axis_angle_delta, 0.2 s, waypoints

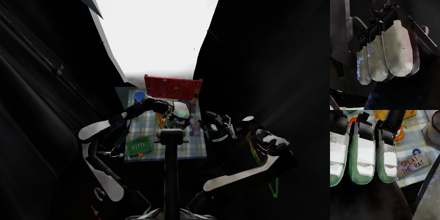R 379 -191 218, 81 59 -8, 53 -66 52, 46, tips 49 114 70, 59 49 82, 27 85 -5, 45 78 -12, 57 81 -32. L 323 -51 207, -73 -16 -66, 30 -95 -10, 47, tips 36 -109 74, 40 -39 82, 18 -76 6, 34 -76 -8, 48 -75 -21. Camera -30 3 1076, 47 2 -88, 1 -100 -1

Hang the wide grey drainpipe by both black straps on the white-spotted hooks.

right position: -1.4 3.4 0.0; rotation: 0.73 0.10 0.67 2.8; gripper: 5.5; thumb: 0.0 0.1 0.0; index: 0.0 0.0 0.0
left position: 0.9 1.3 1.1; rotation: -0.76 0.63 -0.16 5.6; gripper: 0.0
